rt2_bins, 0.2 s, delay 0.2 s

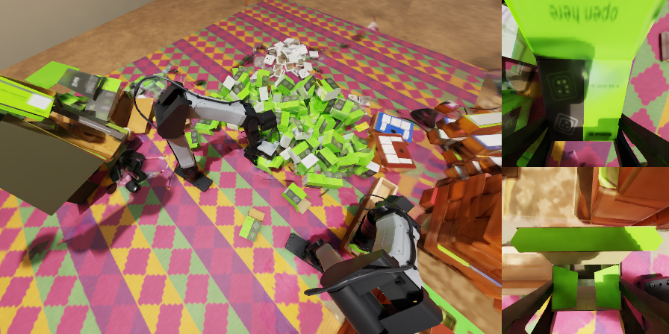R 150 -448 74, -8 -43 -90, -99 11 4, 68. L 232 72 82, -10 -34 -93, -99 1 10, 68. Camera -87 -83 711, 37 24 -90, 54 -84 0

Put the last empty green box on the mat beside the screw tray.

0 128 131 141 127 128 130 47 130 133 139 90 129 127 84
